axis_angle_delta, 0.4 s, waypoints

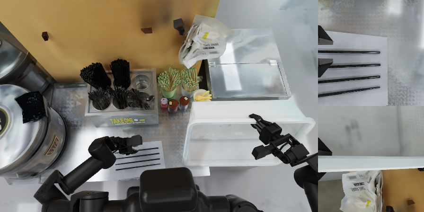R 354 -397 398, 83 41 -38, 42 0 91, 11. L 309 156 75, 3 -42 -91, -100 -9 0, 23. Camera 62 10 1297, 38 0 -93, -4 -100 -2

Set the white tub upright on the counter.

right position: -8.2 1.0 0.3; rotation: 0.12 0.98 0.13 2.6; gripper: 0.0
left position: 0.0 0.0 0.0; gripper: 2.3
